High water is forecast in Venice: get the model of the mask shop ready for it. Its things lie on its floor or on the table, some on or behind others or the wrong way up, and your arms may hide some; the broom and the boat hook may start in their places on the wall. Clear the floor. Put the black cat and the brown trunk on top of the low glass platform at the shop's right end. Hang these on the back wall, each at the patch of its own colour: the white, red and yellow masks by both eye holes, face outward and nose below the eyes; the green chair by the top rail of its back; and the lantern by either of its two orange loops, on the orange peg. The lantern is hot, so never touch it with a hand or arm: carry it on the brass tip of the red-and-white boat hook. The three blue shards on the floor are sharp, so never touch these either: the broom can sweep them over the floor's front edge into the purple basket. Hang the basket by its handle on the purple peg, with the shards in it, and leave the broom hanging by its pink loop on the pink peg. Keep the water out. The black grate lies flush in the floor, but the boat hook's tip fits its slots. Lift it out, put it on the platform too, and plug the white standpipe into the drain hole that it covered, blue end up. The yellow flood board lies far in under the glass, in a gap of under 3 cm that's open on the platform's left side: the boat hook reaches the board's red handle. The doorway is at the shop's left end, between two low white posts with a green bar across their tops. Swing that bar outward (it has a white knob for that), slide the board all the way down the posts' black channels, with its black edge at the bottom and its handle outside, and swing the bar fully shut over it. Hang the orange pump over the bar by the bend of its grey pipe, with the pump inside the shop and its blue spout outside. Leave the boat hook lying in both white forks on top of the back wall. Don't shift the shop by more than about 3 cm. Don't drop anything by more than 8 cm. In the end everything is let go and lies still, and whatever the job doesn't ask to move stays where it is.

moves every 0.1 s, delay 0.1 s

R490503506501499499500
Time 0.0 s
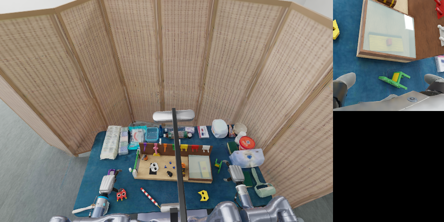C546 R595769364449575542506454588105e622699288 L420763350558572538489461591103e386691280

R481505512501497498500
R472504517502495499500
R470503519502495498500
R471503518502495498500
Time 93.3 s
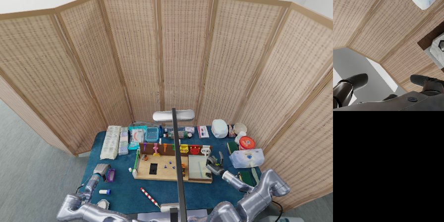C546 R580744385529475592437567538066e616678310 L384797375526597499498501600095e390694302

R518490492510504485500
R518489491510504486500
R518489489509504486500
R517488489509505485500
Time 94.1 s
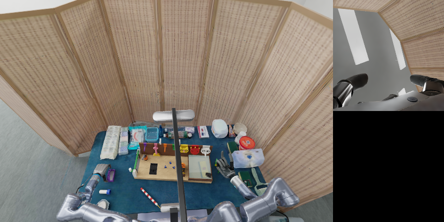C546 R594733377518438576475572565066e620679301 L384797375526597499498501600095e390694302

R521480486509506485500
R522478485509507485500
R522477484508507486500
R521477484507506487500
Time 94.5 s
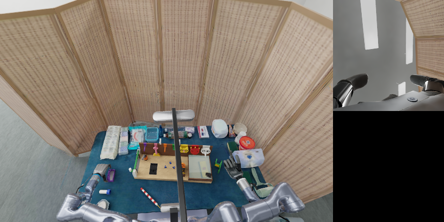C546 R602725372509425565496565576066e621678295 L384797375526597499498501600095e390694302

R516483488505504490500
R513486490504504493500
R512486490503504493500
R511487491503503494500
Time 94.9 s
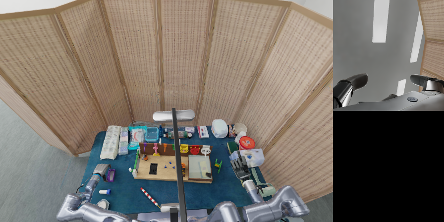C546 R609718367502419559510559580066e622676291 L384797375526597499498501600095e390694302

R509489493502502495500
R505494496501501497500
R504495496501501497500
R504495495501501497500
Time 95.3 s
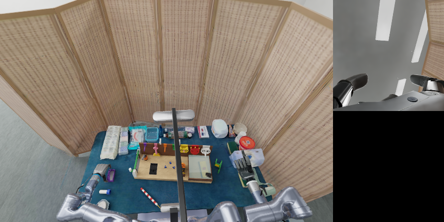C546 R612714365499418557515556582066e621673289 L384797375526597499498501600095e390694302

R505494496501502497500
R504495496501501497500
R504495496
R504495496501501498500
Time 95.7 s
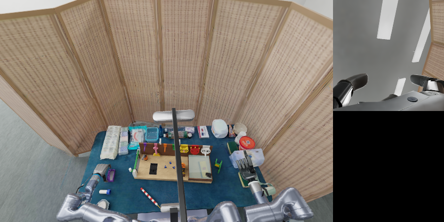C546 R614712364497417555518554582066e621672289 L384797375526597499498501600095e390694302

R503496497
R502498498
R501499499
R501500499
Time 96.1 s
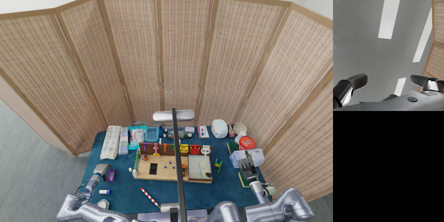C546 R614711363496416555520553583067e621672288 L384797375526597499498501600095e390695302

hold
L502506501
L503510501500500501500
L503511500
L502508501
L501505501
